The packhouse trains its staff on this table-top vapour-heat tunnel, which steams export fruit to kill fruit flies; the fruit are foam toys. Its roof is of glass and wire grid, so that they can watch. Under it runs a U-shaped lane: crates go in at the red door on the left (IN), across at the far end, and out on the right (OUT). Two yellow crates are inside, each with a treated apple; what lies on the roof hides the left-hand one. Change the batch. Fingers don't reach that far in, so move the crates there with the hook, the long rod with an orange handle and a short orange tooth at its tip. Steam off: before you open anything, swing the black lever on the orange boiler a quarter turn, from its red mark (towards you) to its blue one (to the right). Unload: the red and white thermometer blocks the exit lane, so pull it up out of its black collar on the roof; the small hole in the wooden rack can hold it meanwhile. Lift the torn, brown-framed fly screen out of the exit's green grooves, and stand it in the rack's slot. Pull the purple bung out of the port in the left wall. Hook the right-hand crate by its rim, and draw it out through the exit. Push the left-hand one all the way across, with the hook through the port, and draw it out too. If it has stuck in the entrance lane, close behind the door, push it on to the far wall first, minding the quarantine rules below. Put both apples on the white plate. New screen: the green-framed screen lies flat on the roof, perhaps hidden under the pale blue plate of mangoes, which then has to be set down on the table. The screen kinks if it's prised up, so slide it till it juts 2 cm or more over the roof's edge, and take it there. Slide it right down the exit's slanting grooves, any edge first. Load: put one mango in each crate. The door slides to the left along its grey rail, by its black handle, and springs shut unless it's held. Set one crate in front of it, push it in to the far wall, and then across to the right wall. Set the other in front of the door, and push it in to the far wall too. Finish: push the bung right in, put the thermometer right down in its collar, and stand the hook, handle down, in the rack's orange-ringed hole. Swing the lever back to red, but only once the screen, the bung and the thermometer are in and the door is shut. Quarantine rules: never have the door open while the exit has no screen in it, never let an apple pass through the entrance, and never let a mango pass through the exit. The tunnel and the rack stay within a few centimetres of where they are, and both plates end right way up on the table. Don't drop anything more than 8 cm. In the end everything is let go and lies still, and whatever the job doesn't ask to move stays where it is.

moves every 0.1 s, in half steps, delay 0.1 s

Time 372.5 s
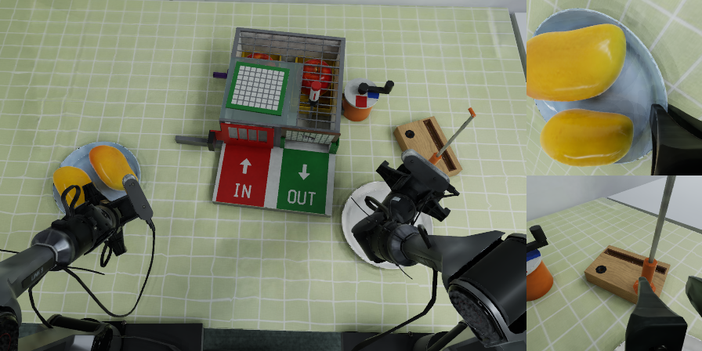C567 R574687333562540568573501432040 L416709317484592537541540418003

R495506493495494496500 L498508487
R495506493495494496500 L498508487
R494504495495494496500 L498506490
R494502498 L498506490
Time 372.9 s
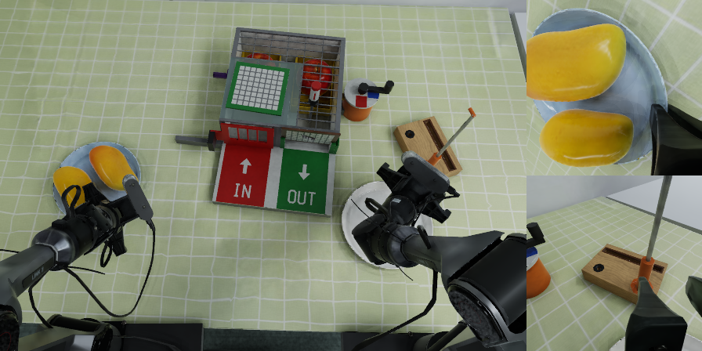C567 R574688332562540568574499433040 L416709317484592537541540418003

L498504493
L498502496
L498502496
L498502496
